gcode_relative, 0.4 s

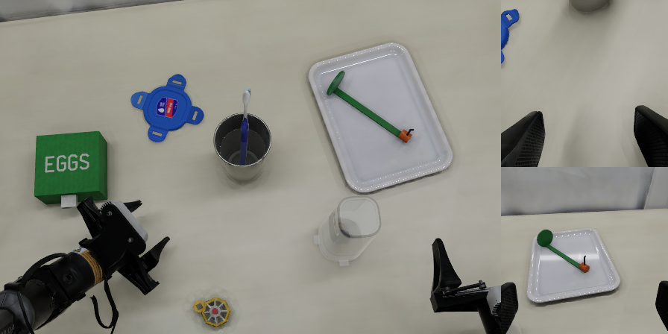R 179 -300 182, 96 0 -27, -1 -100 -4, 99. L 291 155 58, 50 -51 -69, -83 -52 -22, 65. Camera 90 17 914, 31 -4 -95, -13 -99 0

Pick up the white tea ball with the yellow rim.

T2 G91 G1 X-27.7 Y13.0 Z-7.5 A4.0 B12.9 C21.3 S63.6
